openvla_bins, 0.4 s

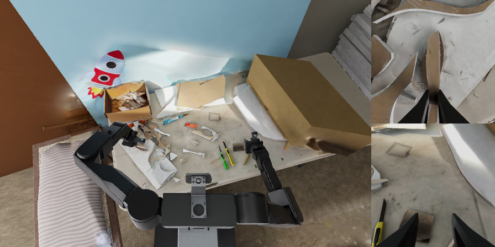R 382 102 1353, -15 -42 89, 98 -19 8, 41. L -316 129 1394, 19 49 85, -30 86 -42, 11. Camera 1355, -2 -48 -88

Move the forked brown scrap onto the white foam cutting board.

128 128 128 128 128 128 107 94 134 134 123 134 143 0
